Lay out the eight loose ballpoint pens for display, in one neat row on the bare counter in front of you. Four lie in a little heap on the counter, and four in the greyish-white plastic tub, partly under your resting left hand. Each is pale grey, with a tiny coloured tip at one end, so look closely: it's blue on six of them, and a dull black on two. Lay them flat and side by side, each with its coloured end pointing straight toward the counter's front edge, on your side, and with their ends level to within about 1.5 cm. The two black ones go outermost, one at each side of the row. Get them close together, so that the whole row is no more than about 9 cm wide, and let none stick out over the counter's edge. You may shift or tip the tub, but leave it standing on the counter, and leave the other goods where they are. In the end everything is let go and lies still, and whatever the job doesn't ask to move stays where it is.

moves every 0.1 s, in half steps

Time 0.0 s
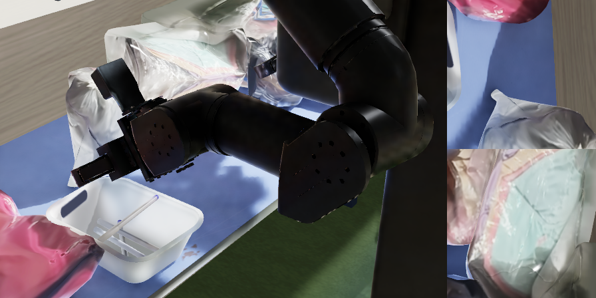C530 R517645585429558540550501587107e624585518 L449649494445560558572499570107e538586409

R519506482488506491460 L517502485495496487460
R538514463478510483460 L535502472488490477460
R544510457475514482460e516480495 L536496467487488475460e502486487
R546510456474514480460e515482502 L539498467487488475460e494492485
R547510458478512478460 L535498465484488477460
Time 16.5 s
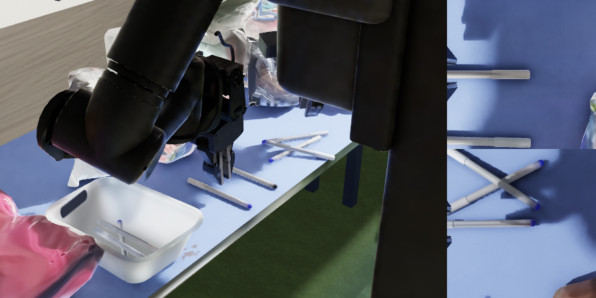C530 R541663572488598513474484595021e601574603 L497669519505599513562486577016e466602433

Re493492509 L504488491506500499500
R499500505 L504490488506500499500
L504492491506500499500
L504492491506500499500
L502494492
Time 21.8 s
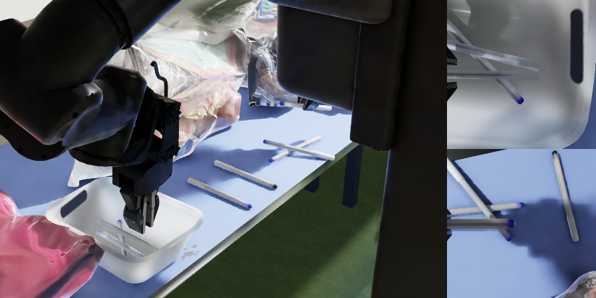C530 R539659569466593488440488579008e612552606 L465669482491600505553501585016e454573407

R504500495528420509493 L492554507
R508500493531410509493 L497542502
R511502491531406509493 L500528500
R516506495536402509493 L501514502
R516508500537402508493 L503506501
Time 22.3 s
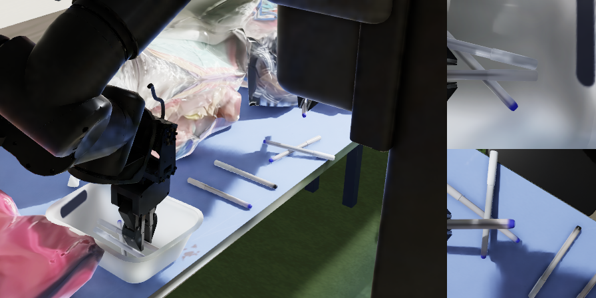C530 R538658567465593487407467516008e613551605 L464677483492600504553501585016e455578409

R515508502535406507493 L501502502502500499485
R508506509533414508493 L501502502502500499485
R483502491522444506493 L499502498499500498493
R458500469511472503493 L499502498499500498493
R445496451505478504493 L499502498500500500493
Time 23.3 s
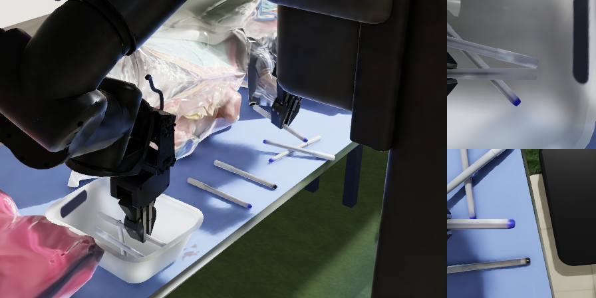C530 R525660552469595489429470436008e604570603 L465674483493600505553499585008e454576408

R464522456516490495493 L506474506501500495493
R448520440515488498493 L505470509
R465514461506492499493 L503480505
R464514463504492495493 L507482508
R459522462508492490493 L509478507501500497493
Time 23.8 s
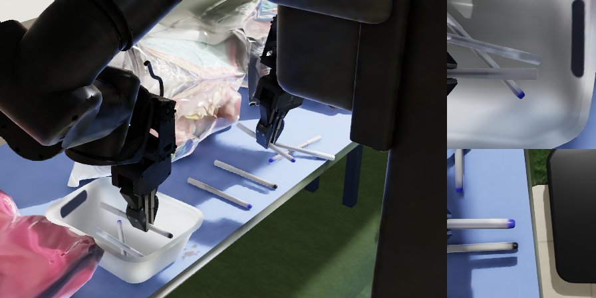C530 R516665541476597499434483427008e592587596 L467668483496600505553498585008e453573407

R445522447507490491493 L510474508
R463514466504494495493 L504484507503502498493
R460514468499496491493e452534470 L507486508
R455524464497494483493 L508482505501500497493
R438522455494494482493 L510478508
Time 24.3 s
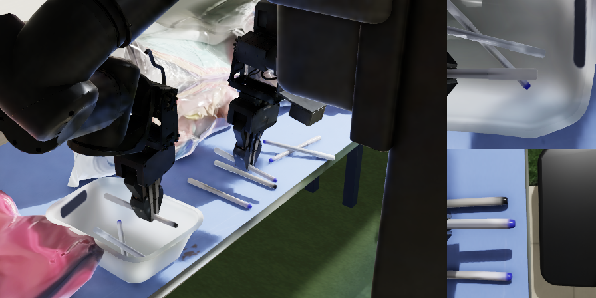C530 R507671530488599497437491423008e577598588 L468664484498600506553496585008e453572407

R458512476497498490493 L504486507
R465520484497498495493 L507484508502502496493
R473540481497498490493 L510478508
R476536487499498494493 L509478511e505502497
R487526494 L511480510e507504496
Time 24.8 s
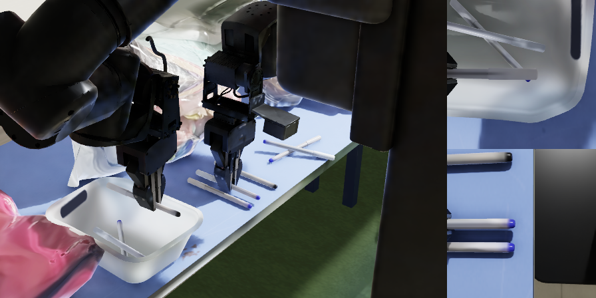C530 R500678526495600495438493422008e566602583 L470660485499600506554496584008e453571407

R497514499501500497514 L513484506502500496493
R498506501499500498508 L511488507
R498500501500500500505 L505492504
L504496502
R497476507499500503500 L504498502
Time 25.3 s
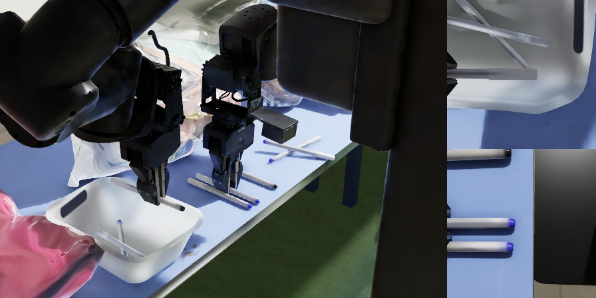C530 R500678525496600494438493422016e565602582 L471658486500600507554494584008e453571406

R498458508499500505500 L504498502
R496456509500502507500 L504498502
R497466511496502509500 L504498502
R497474511496500512500
R499480514497500511500
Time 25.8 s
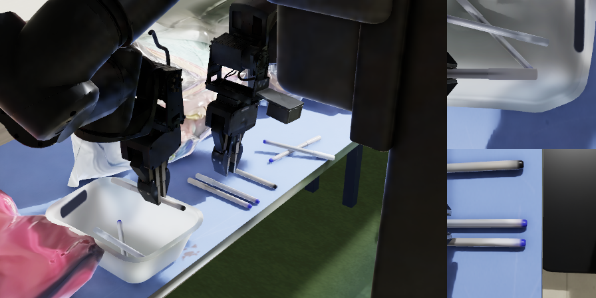C530 R499670527488599492439486422016e569600587 L471658486500600507554494584008e453571406

R501482509497500507500
R498486508499500505500
R497486507499500505500
R500488507499500505500
R500488507497500507500
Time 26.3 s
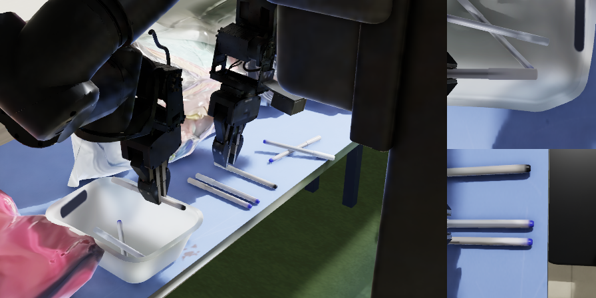C530 R499666529483598490440481423016e572598589 L471658486500600507554494584008e453571406

R500488507497500507500
R499492505
hold
hold
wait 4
R517498513502496499506 L520494521497502495493
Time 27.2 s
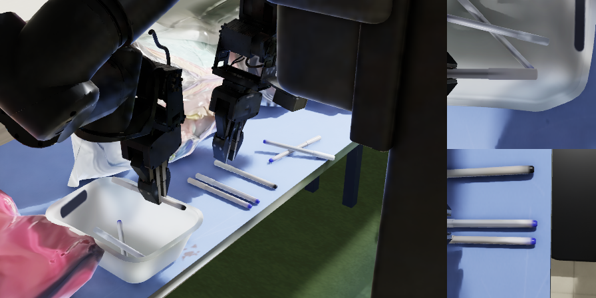C530 R498665530480597489440479423016e574597590 L472658486500600507554494584008e453571406

R534494526504492500506 L537486543495506491493
R537494531506492499505 L539486554498506492493
R536494530506490499500 L536510548500506496493
R535494531504490500500 L538532545503506498493
R535496531504492500500 L540540539503506498493
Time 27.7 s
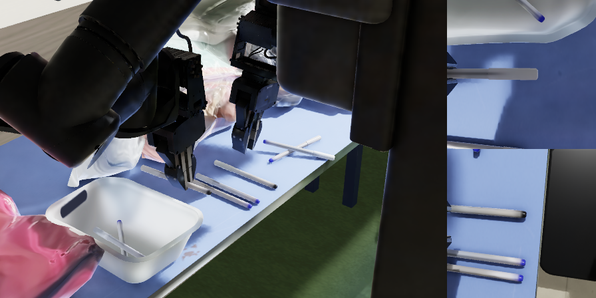C530 R508663537482598491447482417021e581591596 L483660499506600506558492581008e457586417

R532496530506492499500 L536548537500506500493
R533496527505492497500 L529556534499506503493
R530496526503492498500 L528558532499506503493
R535496531504490500500 L521558523
R540494536506488499500 L512558516
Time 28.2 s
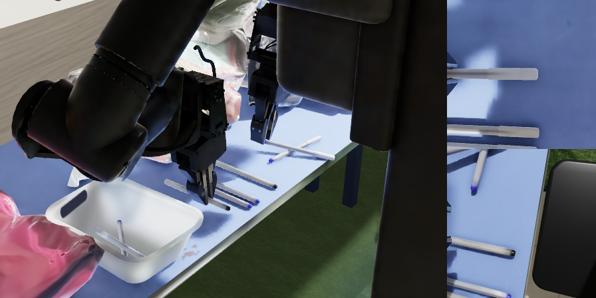C530 R516662543483598493453486413021e586585601 L490672506506600506562492578008e462596426

R540496536507490496500 L503544505499500503493e500510519
R535496535507490496500 L500530500e496502512
R533496532507490496500 L496516498499502503514
R530496531508492498500 L496506498498500501508
R528498527508492498500 L497502499498500501506
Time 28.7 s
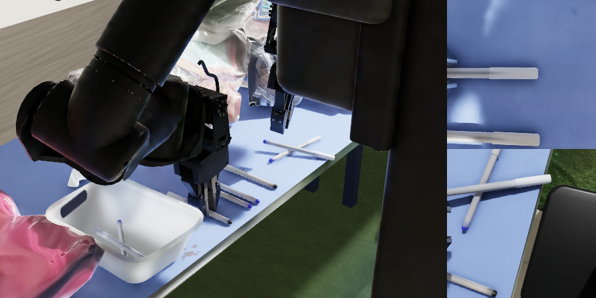C530 R526661552487599498462493408021e592578605 L491679507505600506562492578015e462597428

R529498525507492496500
R525498522505492497500 L496484498501500502500
R521498520505492497500 L496468498
R517498518505494497500 L498462497506500499500
R514498515505494497500 L498466497509500499500
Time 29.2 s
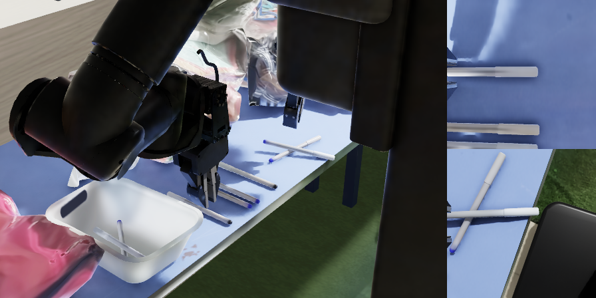C530 R532661556490599502468498405021e595574606 L490673507505600508562490578015e461595426

R509498511 L496480493
R505498509e510500497 L497484495507498500500
R507498508502498499500e510500497 L497482495509498499500
R508500505 L498484492506500499500
L497488495507500500500
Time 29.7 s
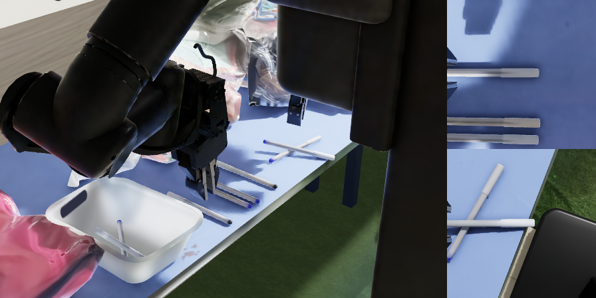C530 R533661558491600503470500405021e596573606 L490668506506599515562485577015e460591421

L497488495507500500500
L498488492506500499500
L497492495
L497494495504498502500
L497492495507500500500
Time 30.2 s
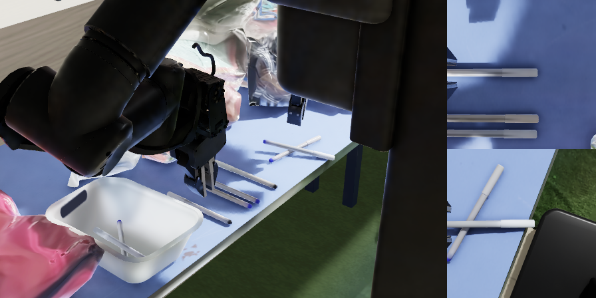C530 R533661558491600503470500405021e596573606 L490666505506598520562481576015e459589417

L499494494e490486492
L495498496
hold
hold
hold
R519522493 L489482486499500503507
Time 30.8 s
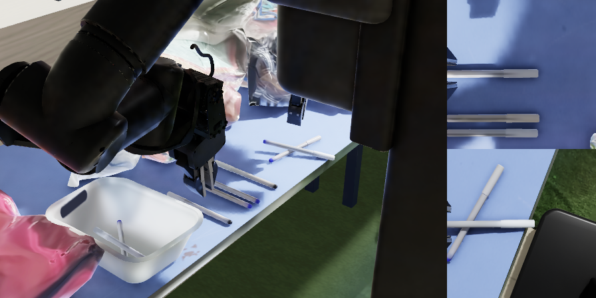C530 R533661558490599503470500404021e596573606 L489665504506597522562479576016e457586416

R539544488 L480462470499500505507
R541536487 L481470476498500504505
R532542490499502498500 L481476472496504505500
R522558494 L473470463495506508500
R519556493 L468474454492506510500
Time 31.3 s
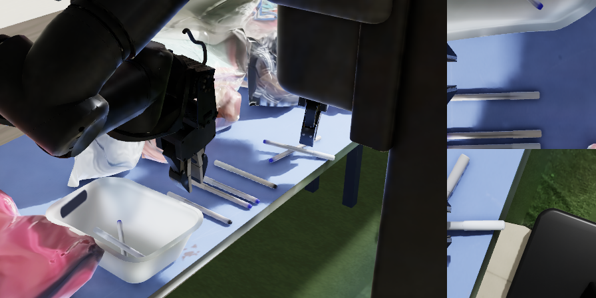C530 R540671557489599504470500405021e599575603 L485658496503598519564484575021e454578411

R506542494 L467484452489506509500
R499528498 L471498455489506509500
R499522498 L470506457487508510500
R499514498 L475512459486508508500
R499506498 L474514460487506505500
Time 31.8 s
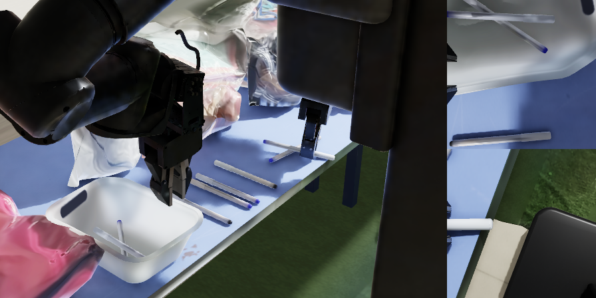C530 R540678556490599503470500405021e598578602 L477657484496600507570497571021e452571407

R499504498501500502478 L475514462487504505500
R499504498501500502478 L475512466488504507500
R502502496499500498489 L480510467490502506500
R501502497499500498493 L480508470491500505500
R499486503495500508493 L481506472493500504500
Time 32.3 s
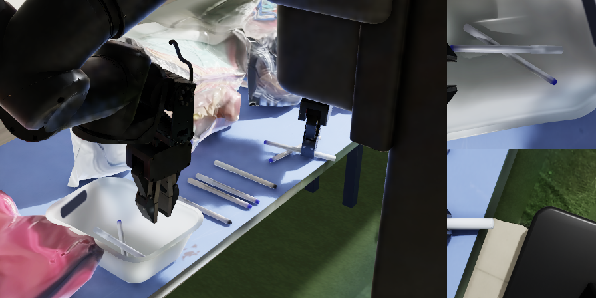C530 R540678556489599502470499405007e598577602 L472659476492600499572507569021e451568406

R499470503489498513493 L484504473492500502500
R503460505488498512493 L486504476492500502500
R498460508491500512493 L486504480495500503500
R494464510493500511493 L489502486
R496468509492500510493 L490502487497498502500
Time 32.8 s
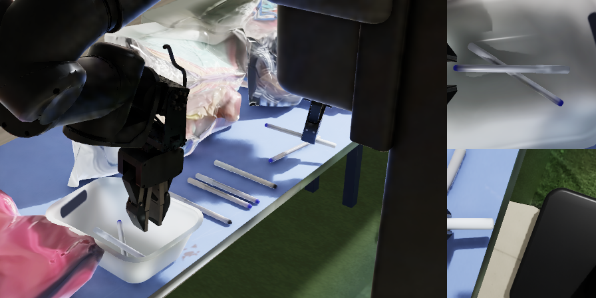C530 R540670556479597492472486405007e604568605 L469660472490599495571511569021e451565405

R495480508495500508493 L495502491
R496482509497500507493 L497502495
R493480504497500507493
R495482508499500505493
R494484506496500505493
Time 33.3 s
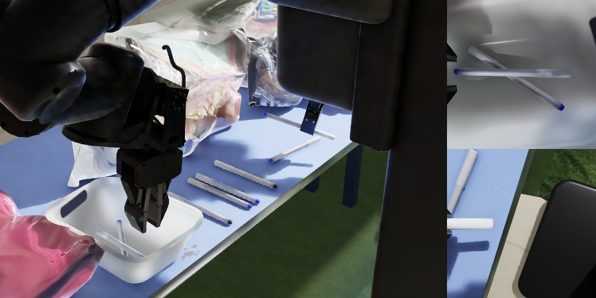C530 R539666557474596488473481406007e607563606 L469660471490599494571512570021e451565405

R494486506496500505493
R494486506499500505493
R496486505499500505493
R498486504496500505493
R498492504
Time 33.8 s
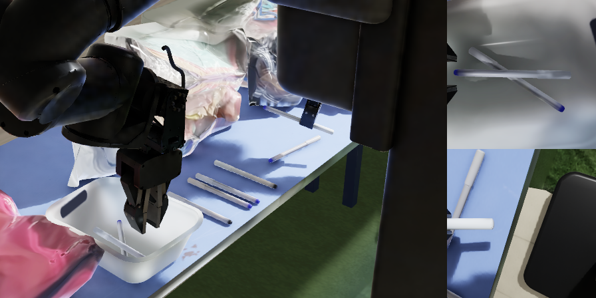C530 R539663558470594485474477406007e609559606 L469660471490599494571512570021e451565405

R498496504
R496496500
R496496500
R497496502
hold
hold
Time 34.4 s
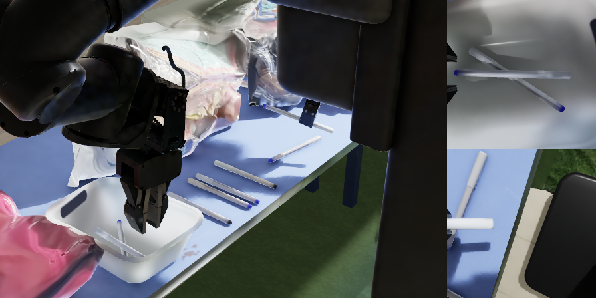C530 R538662558470594485474477406007e609558606 L469660471490599494571512570021e451565405

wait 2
R500500500490534494493 L486526504508502498500
R500500500479568489493 L473552509513502495500
R509506499482556490493 L475546501509500495500
R512508497478562487493 L488540503508500498500
R511506498472582484493 L495544503510500497500
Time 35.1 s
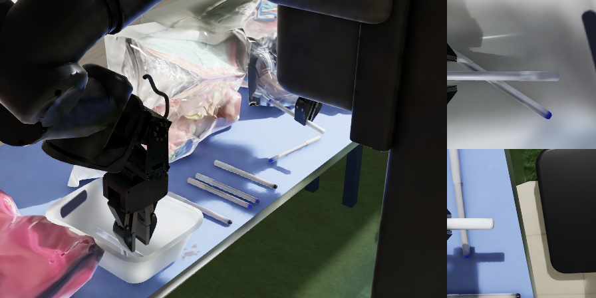C530 R537662559469594486427467441007e611558605 L464671472493600503572503570021e451566405

R513504495471590482493 L503536501507500496500
R513502490469590483493 L500526500
R508502486467590485493 L502514503
R504502488468590486493 L501506502
R500498488469590488493 L503502501502500499479
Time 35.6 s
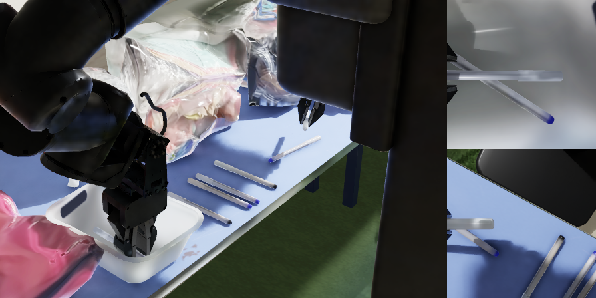C530 R538663559470594486406473519007e612561603 L464675472494600505572501570021e452568406

R499498491470590485493 L503500501502500499479
R496496493471590487493e510530478 L501500502500500500488
R492496495469592488493e519530470 L501500502500500500493
R499498494468596486493 L503482505499500503493
R501502502467602485493 L503464505499500505493
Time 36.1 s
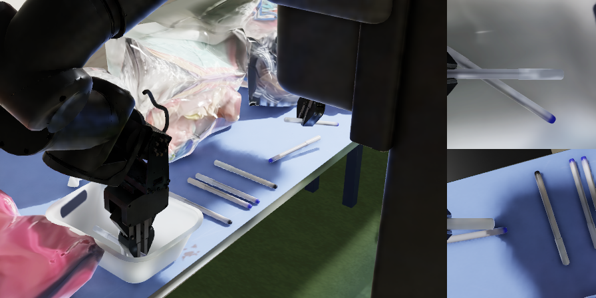C530 R538662558470594485447497585007e614568598 L464674472493600504571502570007e452568405

R502502503465610481493e543534439 L506456510500500507493
R504502507464614479493e552536423 L507458512500500507493
R479502492476586484493e522572417 L512466512500500507493
R458504476489550486493e485598420 L509472511
R438498463493526492493 L511478510499500503493
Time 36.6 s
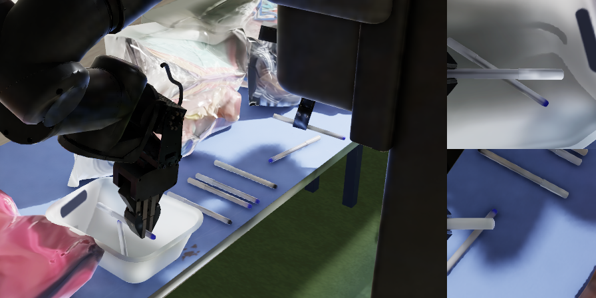C530 R535662555474596487517518597007e619582582 L466665474487599503571507570007e452566404

R428504469497522495493 L507482508
R430514465498522492493 L506482510502500503493
R430518460497520490493 L506482510
R453512472497512495493 L506490506
R456514473497512495493 L505492504498500501493
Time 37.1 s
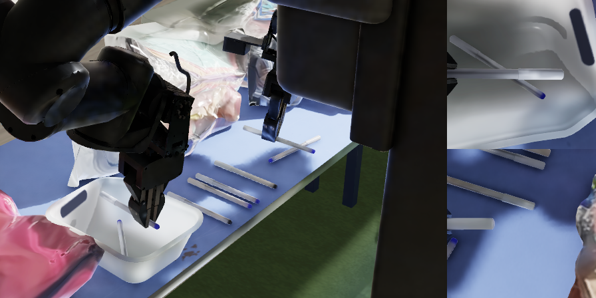C530 R520665547479597491536517592007e603601569 L468661476485599503571509570007e452566404

R450522467500518488493 L506490506
R438524455497520488493 L506488510501500502493
R459514466496512493493 L502492508
R460512468499512494493 L503492505
R452518463503518489493 L503492505
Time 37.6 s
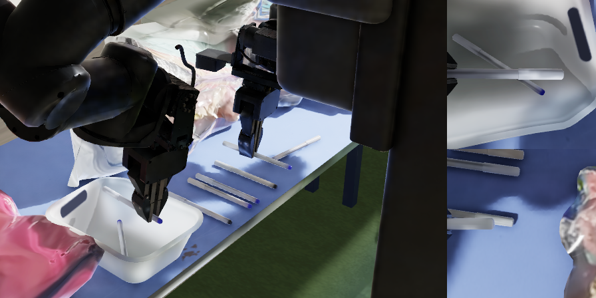C530 R509670540488599494551511585007e591609560 L469659477484599503571510570007e452567405

R441518449500522488493 L503492505499500503493
R450526455499518491493e445514479 L500494504
R460536464501514495493e456508496 L502498503
R478534483502506496493
R490526487
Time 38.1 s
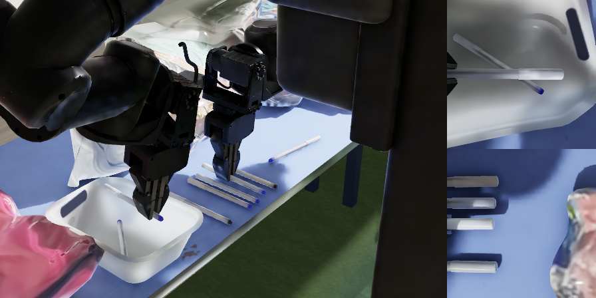C530 R499677532493600496561507579007e580612555 L469658477483598502571511570007e452567405

R496516498500502500514
R499506498500502500508e497496523
R501500497499500498505e496496528
hold
R508474498499500503500
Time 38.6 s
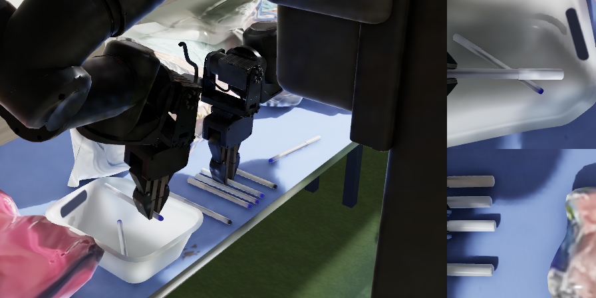C530 R499677532493600496562507578015e579611558 L469658477483598502571511570007e452567405

R516454492496500505500
R515462491496500505500e523492523
R521476492497500507500e530490526
R526480489495498508500
R528482488495500508500
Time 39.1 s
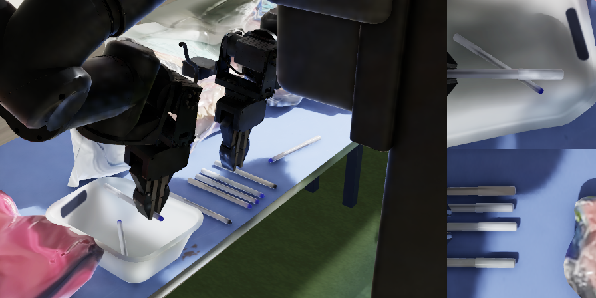C530 R502670530487599493561513578015e586610561 L469658477483598502571511570007e452567405

R524486490496500505500
R520488490496500505500
R514490492
R515492494497500502500e516490519
R513492495e513490522
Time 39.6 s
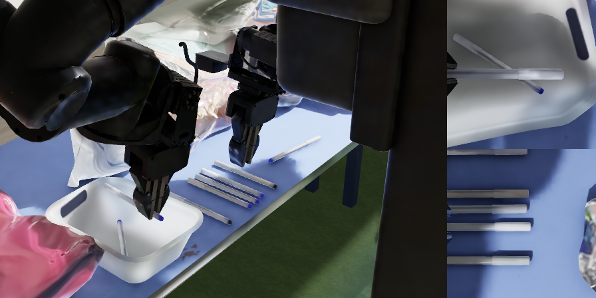C530 R507666529482598490561519577015e593608562 L469658477483598502571511570007e452567405

R511494496498498504500
R509492492
R511494496
R507498496
R503500498
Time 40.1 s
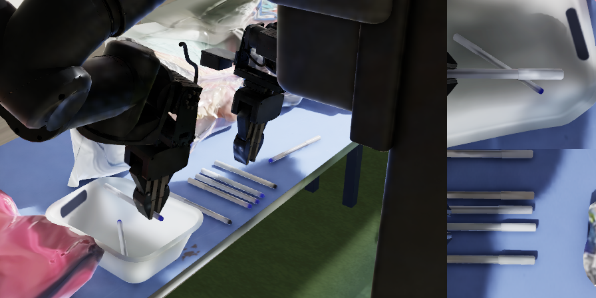C530 R508665528480597489560520577015e595606564 L469658477483598502571511570007e452567405

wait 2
R511498510496512498507 L521492523505500497493
R520494521495522496507 L540486544510500497493
R528494527497524495505 L550484552511500496493
R529494525497522495500 L551494551512496493493
R526496524494522494500 L552502553511494491493
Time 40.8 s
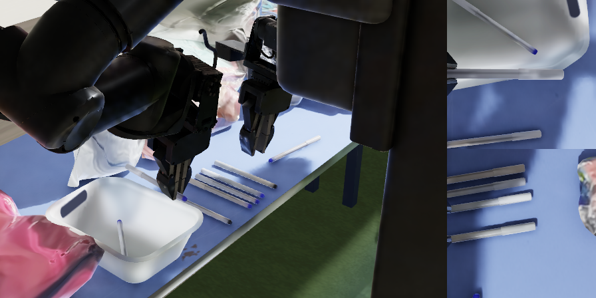C530 R513664534481598490574521564021e602604564 L479656488486598510570502572007e454576409

R526496524494522494500 L554506552510494489493
R517498518498514497500 L534506533507496491493
R518498515498514497500 L531518528503494493493
R520496521497520495500e523482512 L539530537503490493493
R524498525497524495500e527480514 L550534545506490490493
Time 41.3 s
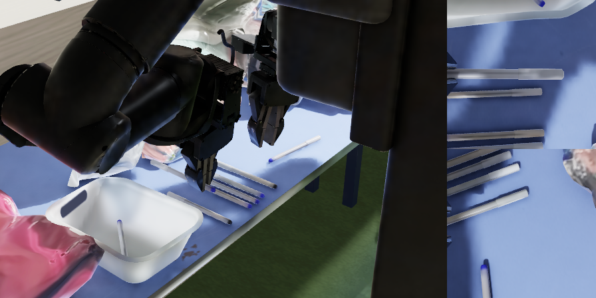C530 R517663540483598490585520550021e608600564 L490660499492598516565493576007e460587415

R517500518498514497500 L534524529502494492493
R518500515496514498500 L528528527499498498493
R520500521496518498500 L531540537499498503493
R523502523497520495500 L540546544501498502493
R515502514498514497500 L527530526
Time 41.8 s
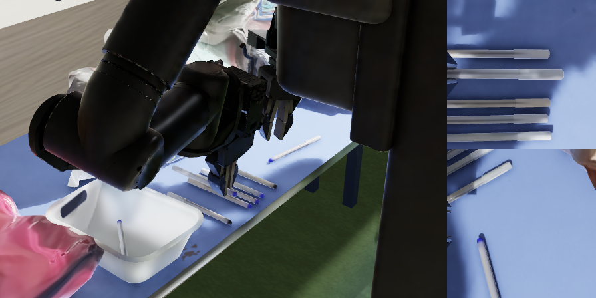C530 R521663545484598491592518536021e613597564 L498668508492598517563492578007e467598423

R518502519495516496500e516484511 L519536516498500501493
R525502530494524494500e522480513 L515554517500500504493
R527502537499526494500 L513548511
R526500529498526492500 L507534500
R524500525498524492500 L500518500498498501514
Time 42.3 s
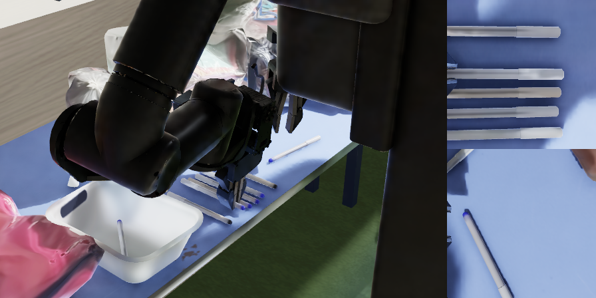C530 R526663552487599491597514517021e618593565 L501677511491598517563492577007e471602427

R520498525499522494500 L499508498497500499508
R518498522499518494500e510486513 L499502498499500498506
R517498520497516495500e508486516 Le507502496
R515498517500514496500 L496484500e504498491
R512498516500514496500 L497466499501500497500
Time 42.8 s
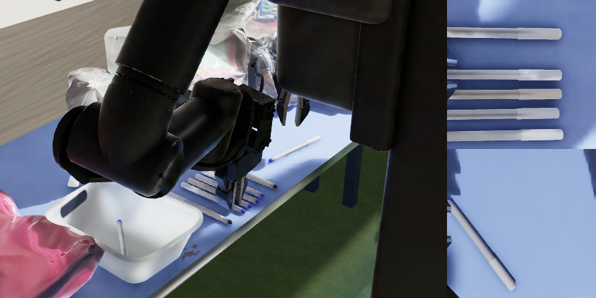C530 R531662559491599492600509500021e620591565 L501676511492598516562493578015e472602426

R511500510498510497500 L496462500503502493500
R508500509499508498500e501492518 L490468499503502493500
R505500504e498490524 L491480501
R500498500497540495500 L491482501502500496500
R497498499494572494500 L492482498503500493500
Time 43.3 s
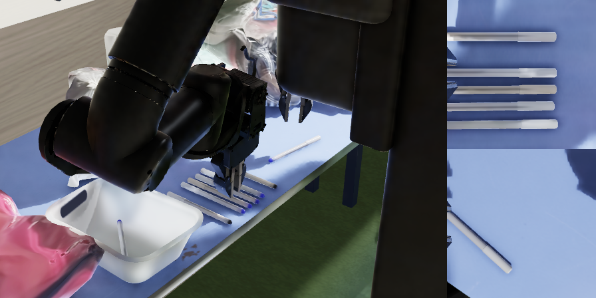C530 R533662562493600494597506476021e620591563 L501669510497598518562488577015e469599424

R496500486491566496500 L490484499503500493500
R500502488491562496500 L492486498503500493500
R498500492493566497500e476528426 L491486501503502493500
R499502491492568495500e468528426 L490488499503502493500
R496502489493544497500 L491492501
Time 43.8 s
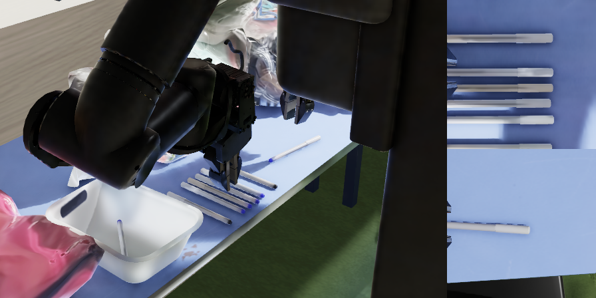C530 R533662561493599493568500426021e616598543 L499666510503598520562482576015e465596422

R493502492496516500500 L492492498502500496500
R496502498 L495490499503500493500
L491494501
Re501500513 L494496501
Re501500513
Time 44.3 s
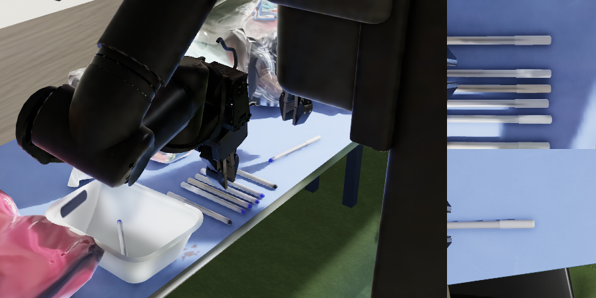C530 R532662560492599492565499424021e615599541 L499665510506597522561479576015e464595421

hold
hold
hold
hold
hold
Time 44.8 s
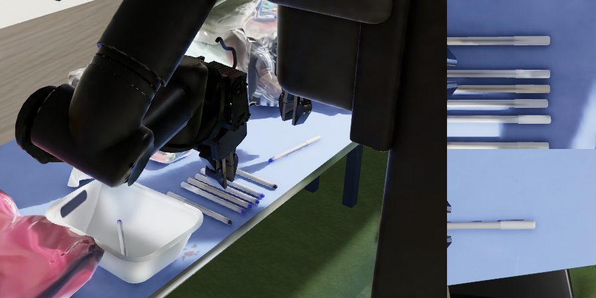C530 R532662560492599492565499424021e614600542 L498665510506597522561479576015e464594420

hold
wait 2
R507528503504500495500 L485488483502508503507
R512558504509498492500 L469476467505516509507
R513556502508498490500 L465478469503512510505
R506550499507500491500 L461478465503514512500
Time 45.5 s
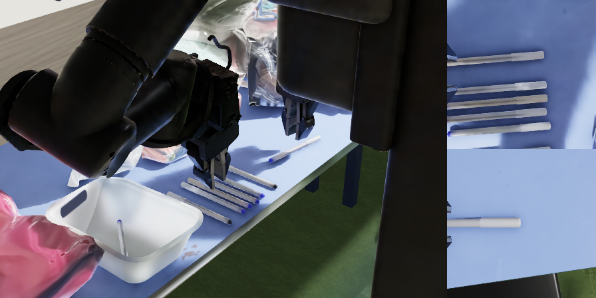C530 R534672561498600497565500424021e613601541 L493661504503597524569480570021e459588416

R498550501506500494500 L455474459504520514500
R499530498 L466484474502512511500
R499516498 L467486476499514510500
R497518499502500499500e495504515 L458484465498520513500
R499514498e495504519 L444488461496522516500
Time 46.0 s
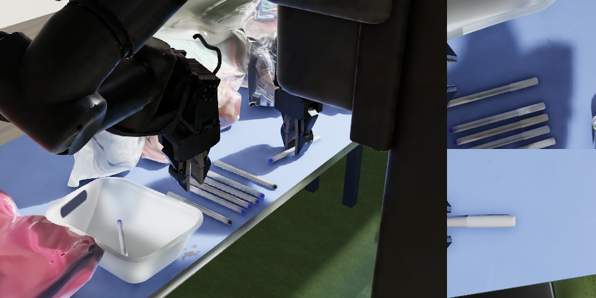C530 R534679561500600499565500424021e610602541 L485657496498597524580487559021e454577410

R498504501 L446494465493524516500
R498500501500500500478 L448498471490522515500
R500502500500500500478 L448502471490522515500
R500502500500500500489 L451508473488520512500
R500502500500500500493 L453508472489518509500
